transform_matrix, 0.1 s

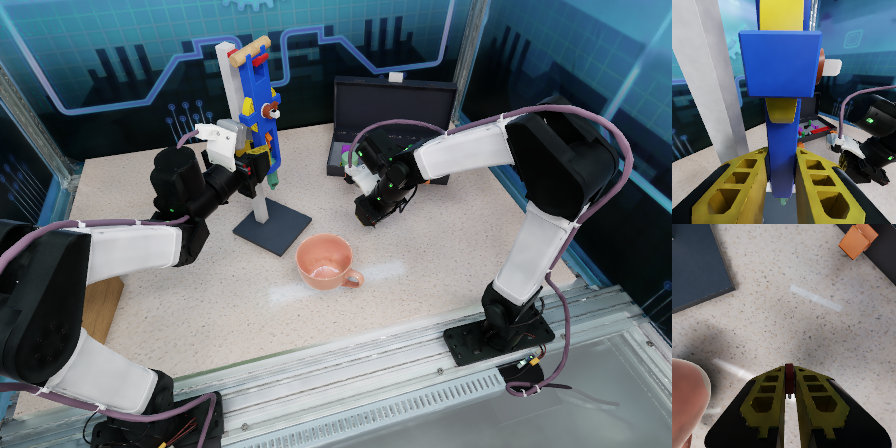R 324 -150 53, 37 19 -91, 43 -90 -1, 7. L 363 60 259, 70 -72 1, -72 -70 0, 22. Camera -225 73 694, 64 -17 -75, -26 -96 0
right matrix: 0.821 0.433 0.373 0.324 0.390 -0.902 0.188 -0.150 0.418 -0.009 -0.909 0.053; gripper: 0.007
left matrix: -0.013 -0.717 0.697 0.363 0.007 -0.697 -0.717 0.060 1.000 -0.005 0.015 0.259; gripper: 0.022

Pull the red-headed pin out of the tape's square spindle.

right matrix: 0.849 0.418 0.323 0.316 0.391 -0.908 0.148 -0.159 0.356 0.001 -0.935 0.025; gripper: 0.000
left matrix: -0.012 -0.717 0.697 0.363 0.008 -0.697 -0.717 0.060 1.000 -0.003 0.014 0.259; gripper: 0.000
